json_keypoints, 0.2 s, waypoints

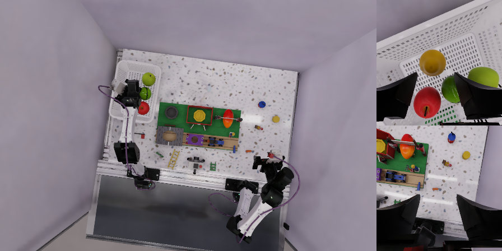R 206 -338 239, 74 11 -67, 16 -99 1, 84. L 455 429 97, 28 57 -77, 91 -41 3, 87. Camera 274 52 1429, 4 1 -100, 13 -99 -1
{"right": {"points": [118.0, -351.9, 319.2, 198.0, -287.0, 238.7, 215.0, -389.2, 239.9]}, "left": {"points": [421.3, 360.0, 189.1, 503.8, 406.7, 98.2, 406.5, 450.7, 95.2]}}

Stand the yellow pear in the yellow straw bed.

{"right": {"points": [118.1, -351.2, 315.4, 199.4, -285.7, 236.7, 215.1, -388.1, 236.0]}, "left": {"points": [418.3, 361.1, 184.1, 497.7, 409.3, 91.3, 399.9, 452.2, 91.3]}}
